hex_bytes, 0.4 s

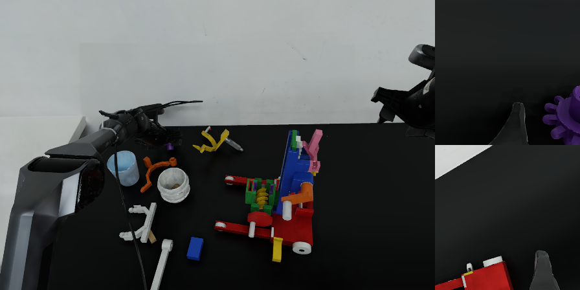R 322 357 373, 10 86 50, 86 17 -47, 45. L -182 607 582, 21 85 49, 98 -20 -7, 69. Camera 635, -3 73 68, 100 4 0

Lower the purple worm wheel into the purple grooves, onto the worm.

8008008008008008008C780180A8068008008004D5
